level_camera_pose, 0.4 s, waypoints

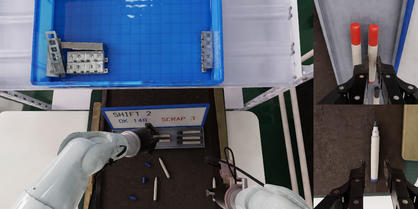R 188 796 -152, -1 100 -9, 100 1 -5, 23. L -30 792 51, 31 94 14, -2 -14 99, 9. Camera 871, -4 97 22, 100 5 0
R547699212499600491600501495023 L492698263531594514498486599009

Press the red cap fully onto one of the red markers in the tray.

R547699212499600491600500495024 L493698263531594514497486599000
